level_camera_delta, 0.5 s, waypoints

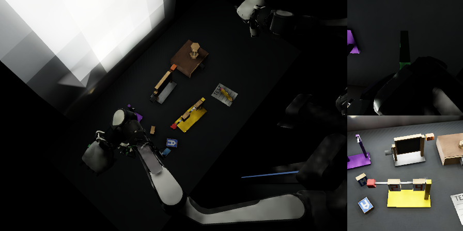R 317 820 632, -20 98 -8, -36 0 93, 53, tips -47 -112 68, -47 -33 74, -30 -74 2, -42 -74 -12, -52 -71 -29. L -281 888 115, -32 92 23, -52 3 -86, 11, tips 12 -88 75, 12 -50 76, 18 -73 14, 36 -72 6, 55 -70 -2. Camera 1011, 0 96 29, 100 0 0

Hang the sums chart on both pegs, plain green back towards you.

R500500500500500500507t500500500 L551435531513565507489
